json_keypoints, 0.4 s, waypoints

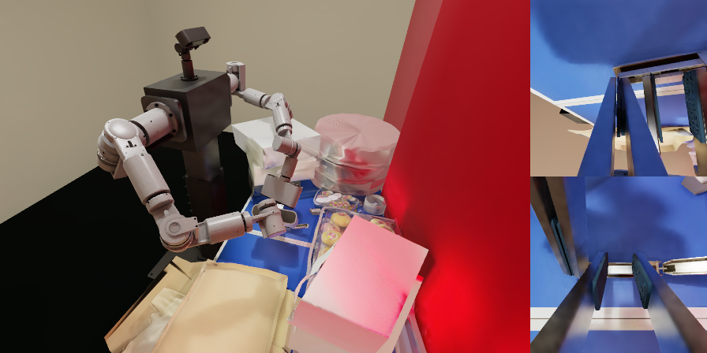R 424 -118 32, -2 60 -80, 100 5 1, 24. L 380 -115 31, -15 -48 -86, 97 -23 -4, 0. Camera 634 -874 803, -29 77 -56, 94 35 0
{"right": {"points": [426.0, -189.5, 128.5, 401.5, -118.8, 32.1, 445.8, -116.5, 32.7]}, "left": {"points": [398.4, -57.2, 134.9, 390.1, -117.0, 30.7, 370.6, -112.3, 31.5]}}

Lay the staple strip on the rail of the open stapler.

{"right": {"points": [426.5, -188.6, 128.1, 402.7, -117.6, 31.9, 446.3, -115.4, 32.7]}, "left": {"points": [398.8, -57.2, 134.8, 390.5, -117.0, 30.6, 371.0, -112.4, 31.4]}}
